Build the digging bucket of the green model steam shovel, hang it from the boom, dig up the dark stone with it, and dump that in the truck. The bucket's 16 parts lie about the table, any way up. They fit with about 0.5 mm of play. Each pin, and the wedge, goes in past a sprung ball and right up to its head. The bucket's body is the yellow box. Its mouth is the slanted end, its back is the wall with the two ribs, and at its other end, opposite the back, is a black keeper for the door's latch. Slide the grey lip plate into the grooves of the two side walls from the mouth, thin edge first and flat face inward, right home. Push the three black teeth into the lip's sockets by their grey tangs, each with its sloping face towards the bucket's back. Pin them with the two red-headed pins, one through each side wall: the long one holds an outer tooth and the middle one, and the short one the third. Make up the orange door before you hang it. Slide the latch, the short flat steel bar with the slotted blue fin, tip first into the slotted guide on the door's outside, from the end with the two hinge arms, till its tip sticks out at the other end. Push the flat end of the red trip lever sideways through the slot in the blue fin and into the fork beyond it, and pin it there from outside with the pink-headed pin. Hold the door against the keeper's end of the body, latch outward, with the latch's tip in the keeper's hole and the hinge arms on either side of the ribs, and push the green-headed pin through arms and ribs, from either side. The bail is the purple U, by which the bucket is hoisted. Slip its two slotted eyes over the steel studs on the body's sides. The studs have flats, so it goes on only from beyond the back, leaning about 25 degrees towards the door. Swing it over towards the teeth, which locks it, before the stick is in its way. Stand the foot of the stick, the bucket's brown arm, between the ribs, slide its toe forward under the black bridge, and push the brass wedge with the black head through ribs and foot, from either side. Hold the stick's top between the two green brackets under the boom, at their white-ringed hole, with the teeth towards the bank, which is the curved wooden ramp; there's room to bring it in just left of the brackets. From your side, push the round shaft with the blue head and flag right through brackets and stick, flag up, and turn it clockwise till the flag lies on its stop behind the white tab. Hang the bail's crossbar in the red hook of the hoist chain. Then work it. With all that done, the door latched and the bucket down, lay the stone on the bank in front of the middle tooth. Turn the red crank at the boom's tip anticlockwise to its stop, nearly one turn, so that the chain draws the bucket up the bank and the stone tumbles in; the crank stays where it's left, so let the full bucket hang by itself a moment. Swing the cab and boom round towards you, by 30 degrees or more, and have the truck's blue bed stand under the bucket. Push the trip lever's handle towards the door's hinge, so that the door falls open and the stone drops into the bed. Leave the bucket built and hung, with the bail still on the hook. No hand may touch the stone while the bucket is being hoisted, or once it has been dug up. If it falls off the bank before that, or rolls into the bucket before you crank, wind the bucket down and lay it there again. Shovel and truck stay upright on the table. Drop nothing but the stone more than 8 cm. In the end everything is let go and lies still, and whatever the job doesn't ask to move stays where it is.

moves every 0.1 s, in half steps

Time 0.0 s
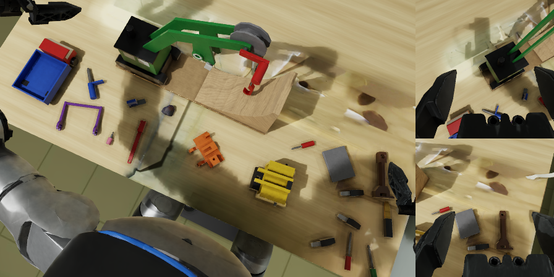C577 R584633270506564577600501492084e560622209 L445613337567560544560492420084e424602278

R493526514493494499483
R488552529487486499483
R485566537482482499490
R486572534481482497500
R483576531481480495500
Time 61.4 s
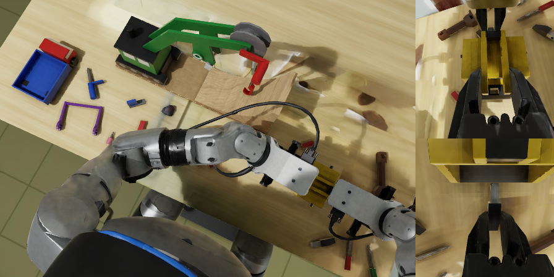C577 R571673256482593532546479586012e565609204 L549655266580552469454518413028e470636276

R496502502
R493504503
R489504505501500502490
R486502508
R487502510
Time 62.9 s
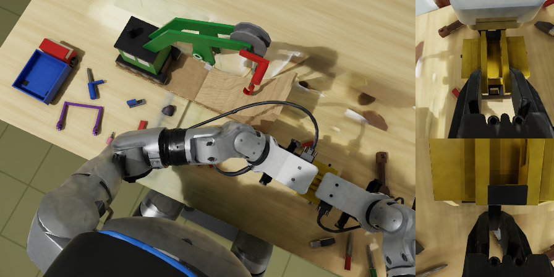C577 R566674260480592533546479586012e565611206 L549656267579553470455519413028e470636276

R499498498500500500490 L503496497
R502496495499502498490 L503496497
R504496494 L503496497
R503496497
hold
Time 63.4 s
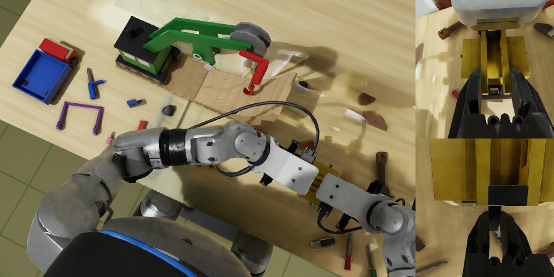C577 R567673259481593533546479586012e565610205 L549656267579553470454519413028e470636276

hold
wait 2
R503484492500502500517
R507468486500500500517
R509456481498494501513
R508452482497488503500 L497504503
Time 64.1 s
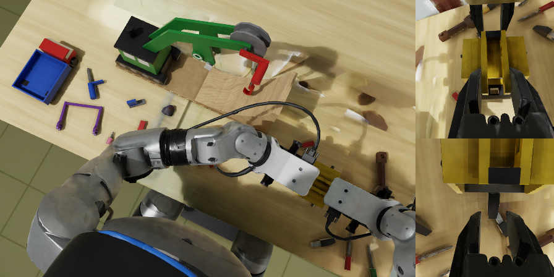C577 R569668256482593532545479587027e565606203 L550655266580552469454519413028e470636276

R502464484493476505500 L497504503
R499478483491466504500 L499504503
R499490481489462505500 L498504501
R499498472486460502500 L497504503
R495508461484460504500 L498504501
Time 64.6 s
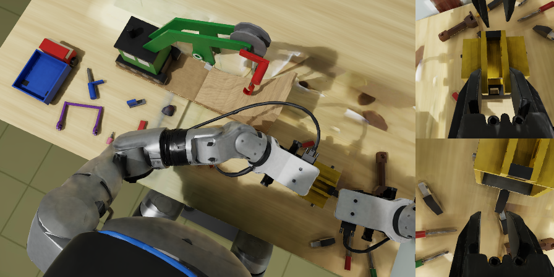C577 R568664252472594519523487597027e566604205 L550655266580552469454519413028e470636276

R493516451484458502500 L498504501
R490524439486460502500 L498504501
R489524442488466503500 L499504503
R490522446490472502500 L498504501
R496514465492484501500 L498502501
